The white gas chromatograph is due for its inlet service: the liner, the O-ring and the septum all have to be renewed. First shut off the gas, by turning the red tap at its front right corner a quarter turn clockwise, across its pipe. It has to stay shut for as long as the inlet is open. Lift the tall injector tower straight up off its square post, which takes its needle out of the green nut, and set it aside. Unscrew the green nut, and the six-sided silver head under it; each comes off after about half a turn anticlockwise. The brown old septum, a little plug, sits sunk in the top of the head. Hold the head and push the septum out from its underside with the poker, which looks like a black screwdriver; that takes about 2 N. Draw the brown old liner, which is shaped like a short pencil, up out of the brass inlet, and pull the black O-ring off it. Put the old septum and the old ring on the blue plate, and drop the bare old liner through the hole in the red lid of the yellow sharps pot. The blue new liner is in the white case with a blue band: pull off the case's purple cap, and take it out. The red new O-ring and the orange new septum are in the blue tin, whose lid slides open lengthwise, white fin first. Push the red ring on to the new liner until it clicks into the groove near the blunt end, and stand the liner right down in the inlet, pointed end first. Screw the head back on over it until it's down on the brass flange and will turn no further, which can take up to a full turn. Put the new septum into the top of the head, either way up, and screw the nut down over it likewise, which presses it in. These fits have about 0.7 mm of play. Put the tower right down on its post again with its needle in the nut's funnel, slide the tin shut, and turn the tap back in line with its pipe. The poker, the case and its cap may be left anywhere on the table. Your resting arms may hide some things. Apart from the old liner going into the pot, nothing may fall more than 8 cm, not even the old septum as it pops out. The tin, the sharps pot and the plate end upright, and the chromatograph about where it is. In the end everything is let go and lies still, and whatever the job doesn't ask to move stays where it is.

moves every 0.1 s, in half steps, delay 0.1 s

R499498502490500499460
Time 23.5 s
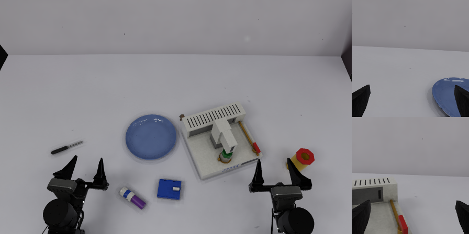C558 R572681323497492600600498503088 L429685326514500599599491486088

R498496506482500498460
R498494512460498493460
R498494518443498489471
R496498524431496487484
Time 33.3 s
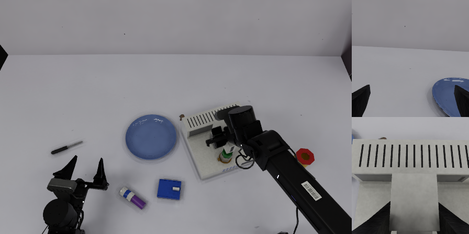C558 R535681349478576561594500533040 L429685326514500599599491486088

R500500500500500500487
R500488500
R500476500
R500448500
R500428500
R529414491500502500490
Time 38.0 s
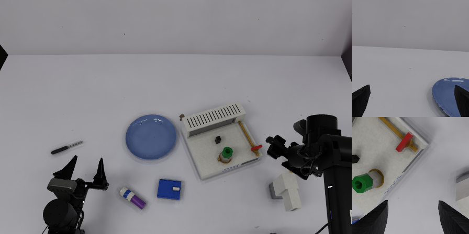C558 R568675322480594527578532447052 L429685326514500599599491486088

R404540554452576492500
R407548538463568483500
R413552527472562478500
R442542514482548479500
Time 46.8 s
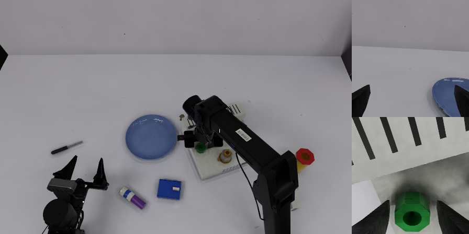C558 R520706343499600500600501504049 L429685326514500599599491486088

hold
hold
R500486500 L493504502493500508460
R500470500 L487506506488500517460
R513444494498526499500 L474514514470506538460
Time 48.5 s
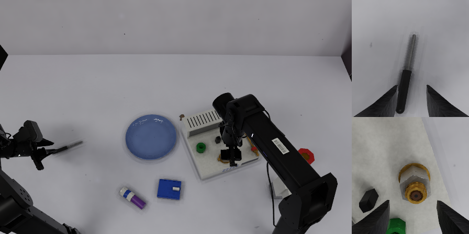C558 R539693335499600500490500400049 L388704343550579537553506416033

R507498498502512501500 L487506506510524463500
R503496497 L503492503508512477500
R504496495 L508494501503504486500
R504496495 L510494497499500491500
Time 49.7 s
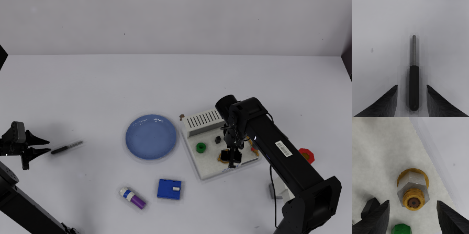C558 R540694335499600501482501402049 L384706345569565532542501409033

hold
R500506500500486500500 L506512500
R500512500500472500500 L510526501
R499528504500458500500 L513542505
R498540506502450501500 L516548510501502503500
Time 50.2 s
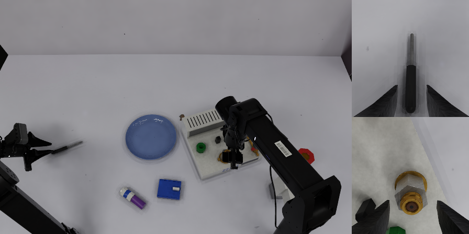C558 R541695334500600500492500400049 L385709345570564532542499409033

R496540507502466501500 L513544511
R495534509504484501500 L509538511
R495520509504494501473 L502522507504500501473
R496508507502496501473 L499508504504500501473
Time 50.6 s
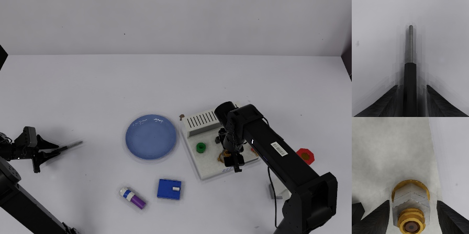C558 R541702334500600500509500400044 L388716346570565531541499409026

R496502505502498501484 L499500504502500501486
R497502501500498500489 L499500502502500501493
R497502501500498500489 L499500502502500501493
R497502501500498500489 L499500502502500501493
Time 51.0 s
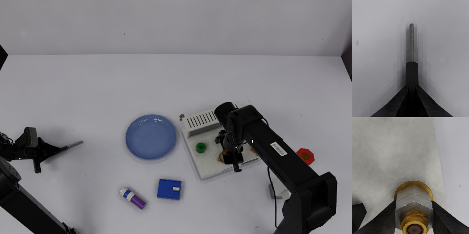C558 R541702335499600501510501400034 L388717346570564532541500409013

R497502501500486500490 L499496502
R497502501500474500490 L499492502
R497500501500440500490 L499494502
R499500502500414500490 L500494500
R498500499500394500490
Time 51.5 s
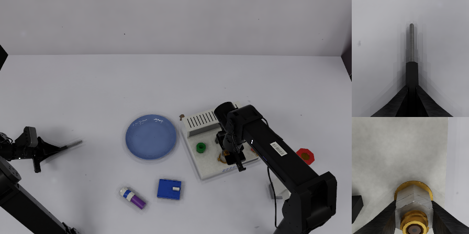C558 R541702335500600501534501406034 L388716346570564532542500409013

R498498499500384500490
R497498501500380500490
R498498499500380500490
R498498499500380500490
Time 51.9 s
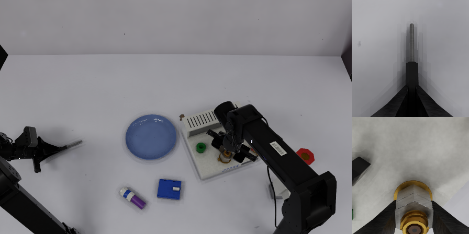C558 R541702335500600501587501450034 L388716346570564532542500409013

R498498499500380500490
R498498499501378498490
R498498499501378498490
R498498499501380498490
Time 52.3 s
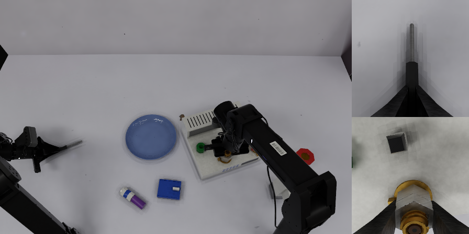C558 R541702335499600501598501522034 L388716346570564532542500409013

R500498500499380497490
R500498500499380497490
R498498499500380500490
R499498497500380500490
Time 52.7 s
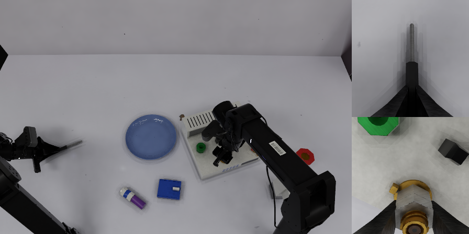C558 R541702335500600500557500582034 L388716346570564532542500409013

R500498500500380500490
R500494500500416500490
R500488500500452500490
R500488500500480500490
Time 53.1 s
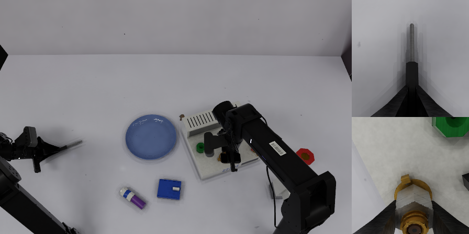C558 R541701335500600500499500600034 L388716346570564532542500409013

R500492500500492500490
hold
hold
hold
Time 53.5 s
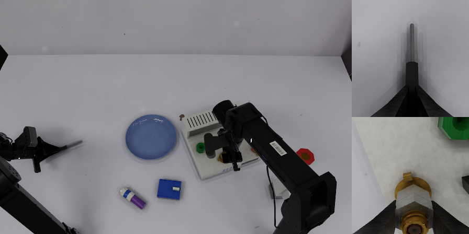C558 R541700335500600500493500600034 L388716346570564532542500409013

hold
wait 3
R497488501 L500496500
R498478499 L500490500
R492458499501500504490 L501478498
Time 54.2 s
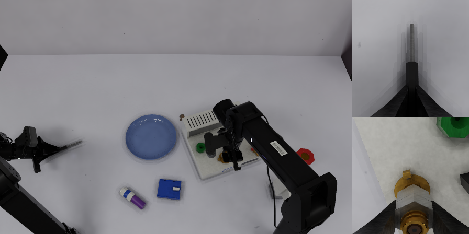C558 R541698335501600501492499600034 L388715346570564532542500409013

R484444497498500506490 L503470499
R437452506499500523490 L524474491501500496490
R393470510497500539490 L545482486501500492490
R363484517496500549490 L563490483502500488490
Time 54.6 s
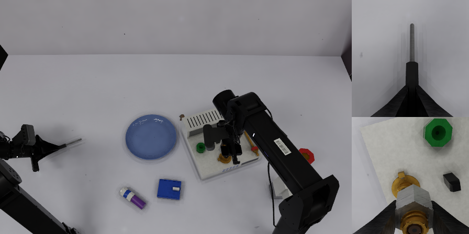C558 R535689337492600501492498600034 L391710345570563532542500409013

R361486524495500551490 L567492485505500487490
R361490529495500551490 L567494483506498487490
R359492528495498553490 L567496483506498487490
R359494528494494555490 L567500485506498489490
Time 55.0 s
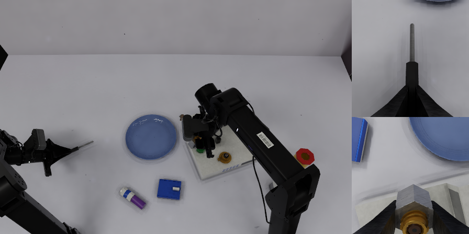C558 R510688341463593498492499600034 L404709341576556534542498409013

R358494528493492557490 L567502485506498489490
R356496527490488560490 L567502485506498487490
R356498525489484562490 L566504487506498487490
R360508520486478565490 L556502496505498491490
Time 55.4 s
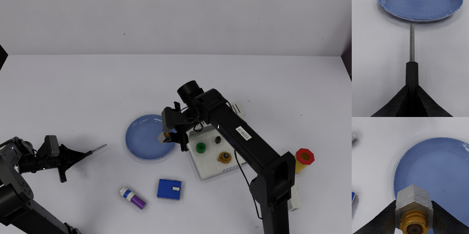C558 R484689346434575490486501599034 L418709337580549536542497409013

R363514517485472569490 L547498505504498495490
R379530514483466568490 L535496514
R397540511482462566490 L526496515
R434536507488470549490 L516496514
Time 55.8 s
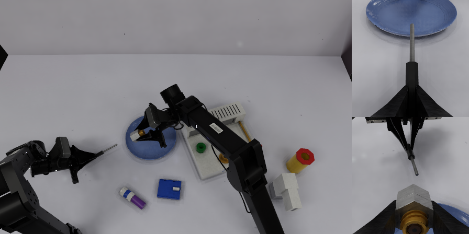C558 R461696350414542471469502595034 L427708337581545536542498409013

R463524502491478533490 L509496510
R481500500497486520490 L504500506
R492492497500492513490
R497496497500496506490
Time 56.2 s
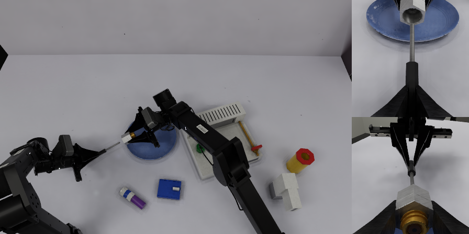C558 R454701351412525459458501591034 L428708338581545537543497410013

R497498497
R497498497
hold
hold
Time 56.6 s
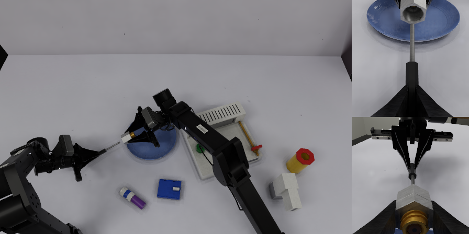C558 R453700351412523458457500590034 L428708338581545537543498410013

hold
hold
hold
hold
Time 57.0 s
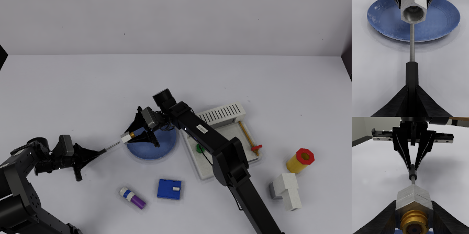C558 R453700351412523458456499590034 L428708339581545537543498410013

L508494503
L514488503
L517488506
L516492508
L516496510
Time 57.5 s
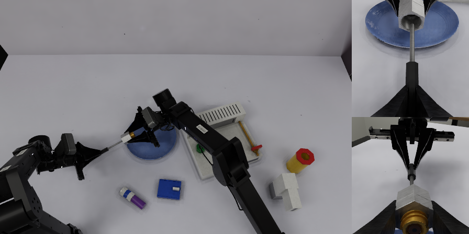C558 R453700351412523458456499590034 L431706339581545537543498410013

L516496510
L514496509
L513496511
L513496511
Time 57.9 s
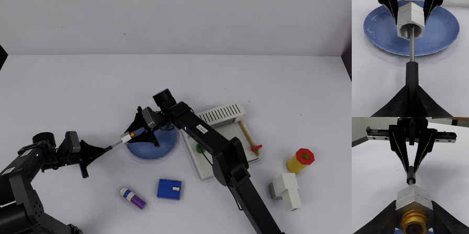C558 R453700351412523458457499590034 L434705341581545537543498410013

L513496511
L513496511
L513496511
L513498511
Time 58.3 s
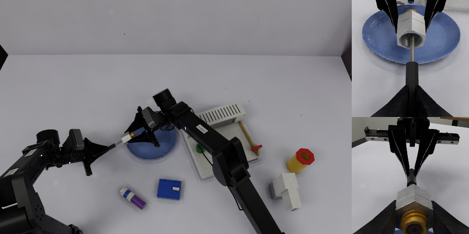C558 R453700351412522457456499590034 L438704342582545537542497410013

L513498511
L511498510
L513496511
L514496509
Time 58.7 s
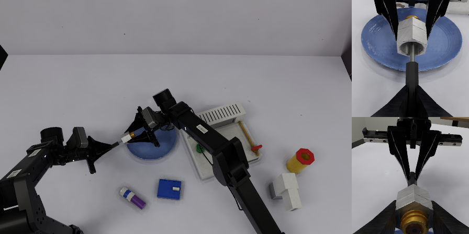C558 R454700351412522458456500590034 L440704344581545537543497410013

L516496510
L511496506
R497502497 L505496504
hold
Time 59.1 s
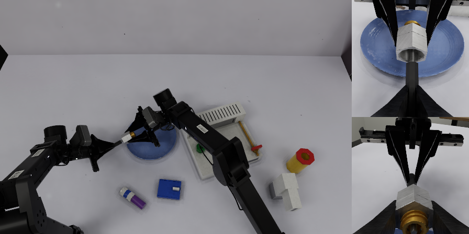C558 R453700351412523458456499590034 L442703345581546537543497410013

hold
R503500503
hold
hold
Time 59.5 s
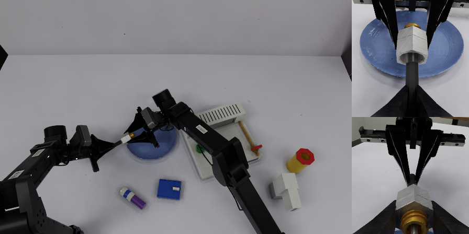C558 R453701350412523458456499590034 L442703345581545537543497410013

hold
L489502496
L478506490
L456512479
L441516469
R499498497 L445514452499490504490
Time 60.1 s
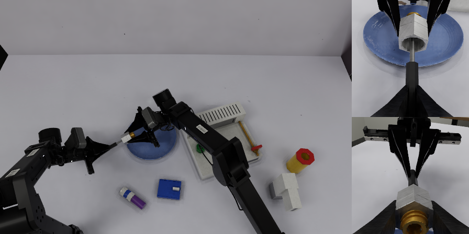C558 R453701351412523458457499590034 L436705342581546538544497410013

R499496497 L460512438497482509490
R515448507489510488490 L502516418488460521490
R530402519479520476490 L533524403479438531490
R561386538462544457490 L531530434481442525490
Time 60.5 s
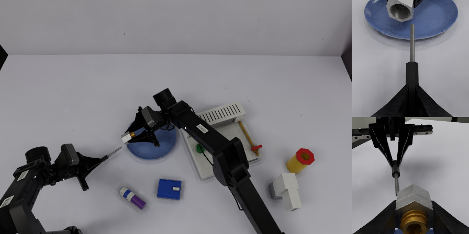C558 R454697351412525459459506591034 L433706328569554549558500419013

R588396547448560447490 L510538470485454514490
R603434544440572440490 L498538493491474508490
R611462534435574438490 L493534502497486503490
R616476520436576440490 L491526508501494503490
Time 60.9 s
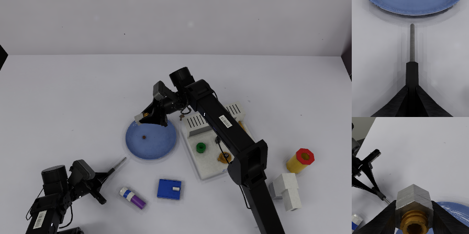C558 R471679360413545481502541591034 L438713321552563557574499433013

R621484510437578443490 L494520506
R626492501438580445490 L494508506
R629498493440580446490 L494502506
R635508481446582448490 L494502504503498503518
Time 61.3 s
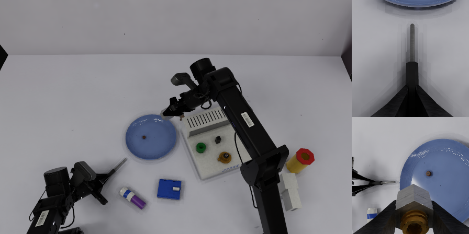C558 R493677362429571497558560555034 L438716321552563558575499434013

R641514470450586449490 L494502504501498503518
R643520466460586450490 L494502504501498503513
R639526463466586452490 L495502502
R636534455471584454490 L495500502
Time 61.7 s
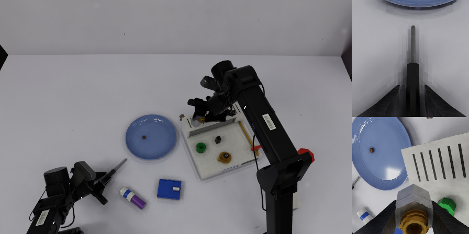C558 R519681356456590501590544497034 L437716321551563558575499434029

R633536450478582454490
R619536454484572459490
R602536461491564463490
R583536467496552469490
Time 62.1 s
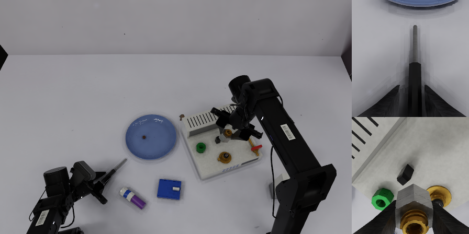C558 R541689345481598500585516449034 L437716322551563559576500435029

R574534470497544472490
R558532480499532478490
R548534485502524482490
R529530495504514489490
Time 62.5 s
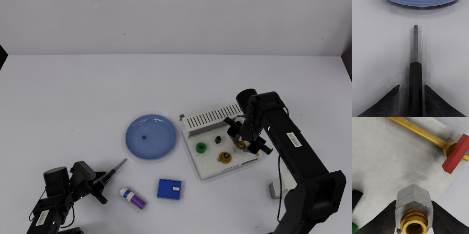C558 R552697339495600497571502430034 L437716322550563559576500435029

R516526501505506491490
R511518506506502494490
R511514506506502494490
R509504503504502493517
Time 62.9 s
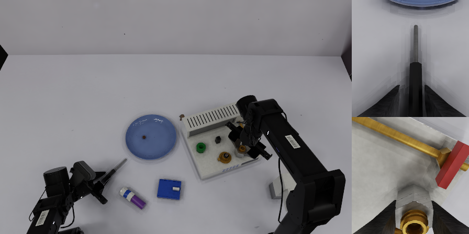C558 R554703339496600498568501427034 L437716322550563559576500435029

R510502501502502494517
R510500501502502494511
R511498499502502494500
R511498499502502494500
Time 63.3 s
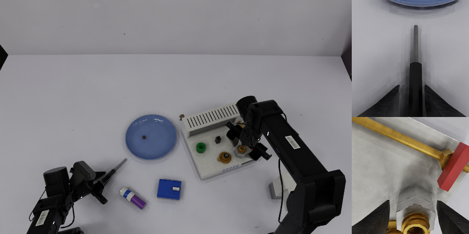C558 R554704339496600499568502427049 L437716322550563559576500435029

R511496499502500494500
R508496501502500494500
R506496500
R504498499
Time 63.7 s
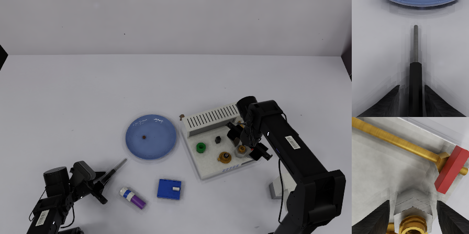C558 R555704339498600499568500427049 L437716322550563559576500435029

hold
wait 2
R501482498 L500486500
R501464498 L500472500
R489430496508492496500 L530456504496518505477
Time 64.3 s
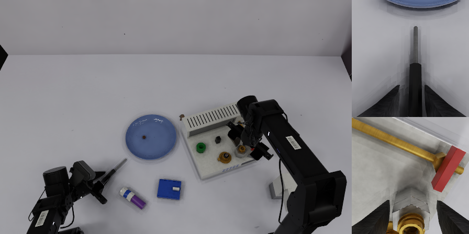C558 R555702339499600499568500427049 L437715322550563559576501435029

R475408492514484490500 L559450505490536509477
R447438482529464478477 L592458502487552514488
R426480475541448467477 L609472495485560520500
R436508484535454472487 L616480482486562523500
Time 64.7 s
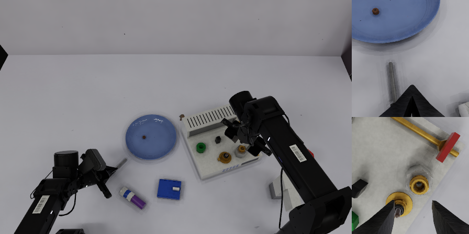C558 R549689336508599513579502439034 L450705323559570541556502417003

R457514502529470482500 L616484476488560521500
R484510509518486491500 L613490465492558523500
R492502510510494497500 L612494458494556523500
R497498508 L600498449497552522500
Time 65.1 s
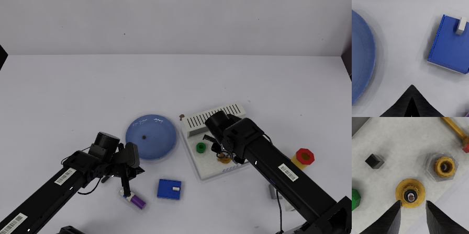C558 R541691334515595529589500455026 L473701319559580512518502402002

R496498505 L591500444498548518500
R497500503 L562502456497534514500
R499500504 L540502469499522510500
R499498504 L515504486498510506500
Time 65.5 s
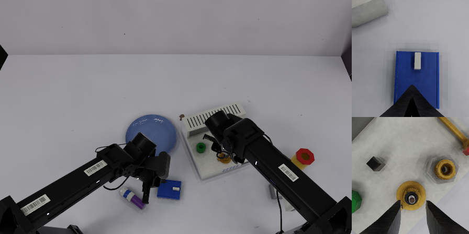C558 R541691335515594530589500455026 L489701310551586495489501401002

L504502493
hold
hold
hold
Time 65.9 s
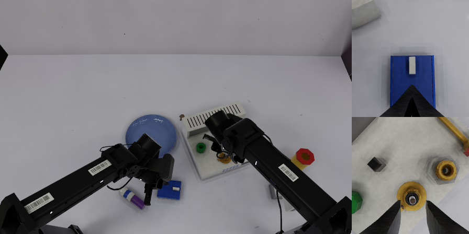C558 R541691335515594530589501455026 L490701309550587494486501401002

R497510501 L503512499
R497520501 L505524498500498500500
R498532499 L509538499
R498538499 L510546501
R500536500 L516536501
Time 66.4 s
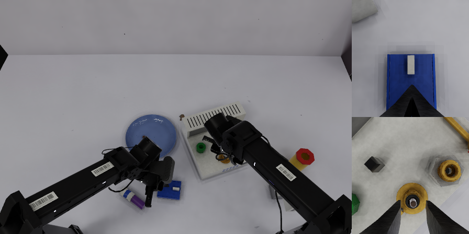C558 R541695335515594530589500455026 L491706308550587494486501401002

R499528502 L521524501
R499516502 L532510500
R497506501 L537504498
R500504500498500499474 L541500497
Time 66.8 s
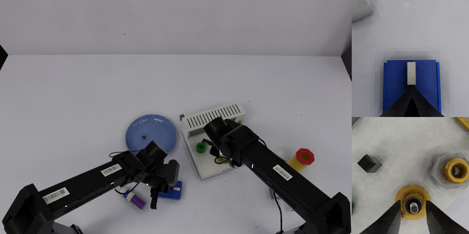C558 R541699335515594531589501455026 L495711308549587494486501401002

R501504498498500499474 L544498496
R501504498498500499487 L544500496
R501502498498500499494 L544500496
R501502498498500499494 L537500498
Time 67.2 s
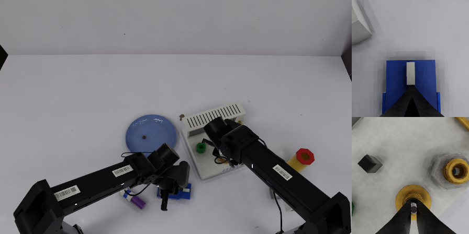C558 R541699335515594531589501455007 L503711307549587494486501401002

R501502498498500499494 L532500498
L519500500
L508500501
R501498498
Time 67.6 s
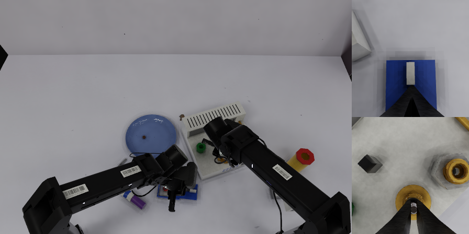C558 R541699335515594531589501455007 L507711306549587494486501401002

R498494499
R498494499
R500496500
hold
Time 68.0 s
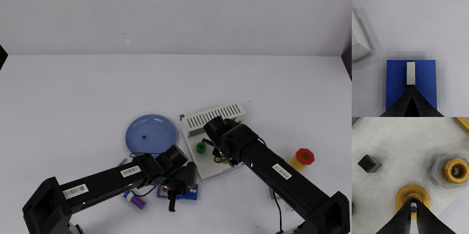C558 R541699335515594530589500455007 L507711306549587494487501401002

hold
hold
R498486499 L499496502
R498476499 L496490501
R500458500 L492470504497498497500
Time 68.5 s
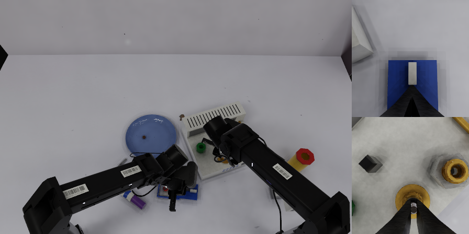C558 R541698335515594530589500455007 L508710307550587495487501401002

R501446498 L489450507496498494500
R501438496 L516442520491496478538
R501440496 L545446528486496466538
R504446493501492511494 L562448534483494458524
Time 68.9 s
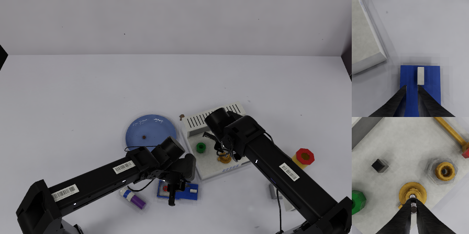C558 R541687335515594531589501455007 L509701310557582494490500401025

R506452489502484520494 L566442535483494456505
R507470485505468540494 L566440535484494454500
R506488483507456553494 L567440538484492454500
R501496485511448561494 L565442539484492454500
